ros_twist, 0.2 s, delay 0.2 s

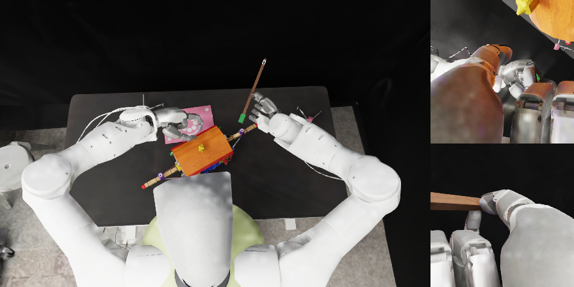R 588 -190 251, 74 67 5, -11 5 99, 7, tips -36 -86 194, -35 -98 193, -20 -74 103, 1 -77 96, 20 -84 87. L 444 20 241, -36 -71 -61, 89 -45 -1, 25, tips -45 75 198, -42 108 198, -20 74 102, 0 76 96, 18 82 86. Camera 58 -20 1217, 33 -2 -94, -3 -100 1

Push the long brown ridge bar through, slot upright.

right_twist: {linear: {x: -0.002, y: 0.030, z: 0.020}, angular: {x: -0.02, y: -0.12, z: -0.04}}
right_gripper: {position: 0.000}
right_thumb: {thumb_x: 0.000, thumb_y: 0.000, thumb_z: 0.000}
right_index: {index_x: 0.000, index_y: 0.000, index_z: 0.000}
right_middle: {middle_x: 0.000, middle_y: 0.000, middle_z: 0.000}
right_ring: {ring_x: 0.000, ring_y: 0.000, ring_z: 0.000}
right_little: {little_x: 0.000, little_y: 0.000, little_z: 0.000}
left_twist: {linear: {x: 0.004, y: 0.004, z: 0.000}, angular: {x: -0.06, y: 0.11, z: 0.07}}
left_gripper: {position: 0.028}
left_thumb: {thumb_x: 0.000, thumb_y: 0.000, thumb_z: 0.000}
left_index: {index_x: 0.000, index_y: 0.000, index_z: 0.000}
left_middle: {middle_x: 0.000, middle_y: 0.000, middle_z: 0.000}
left_ring: {ring_x: 0.000, ring_y: 0.000, ring_z: 0.000}
left_little: {little_x: 0.000, little_y: 0.000, little_z: 0.000}
